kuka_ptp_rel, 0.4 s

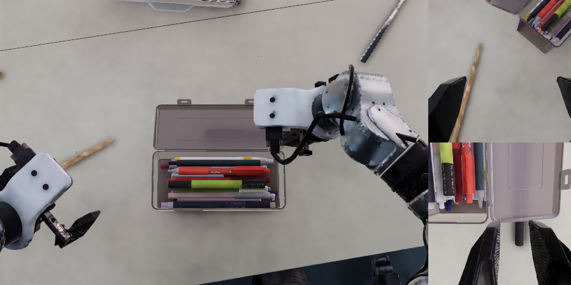R joints -61 -59 57 6 22 38 67, 305 -142 60, 4 38 -92, 99 -16 -3, 25. L joints -40 92 -33 -27 -71 46 -28, 258 146 123, 36 -53 -77, -83 -56 0, 82. Camera 142 -15 844, 20 -3 -98, -15 -99 0

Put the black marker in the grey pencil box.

R: PTP_REL {A1 -0.18, A2 0.24, A3 0.33, A4 0.74, A5 -0.48, A6 -0.25, A7 0.28}
R: GRIP(25.9)
L: GRIP(82.0)
